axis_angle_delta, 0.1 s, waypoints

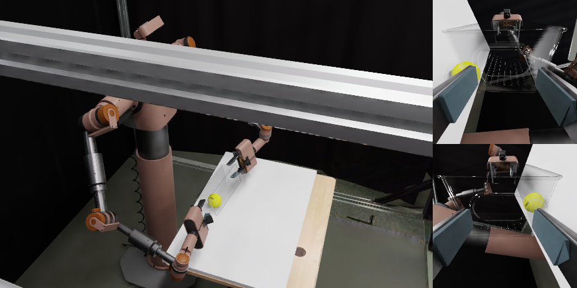R 396 -320 152, -10 99 -7, 30 -4 -95, 63. L 421 -36 153, -28 -96 -7, -32 3 95, 61. Camera 865 -1476 1328, -28 78 -56, 94 34 0

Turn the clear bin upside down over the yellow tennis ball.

right position: -1.0 1.1 0.1; rotation: 0.21 0.88 -0.43 9.1; gripper: 6.2
left position: -0.6 0.6 0.1; rotation: 0.00 0.95 0.32 9.6; gripper: 6.1
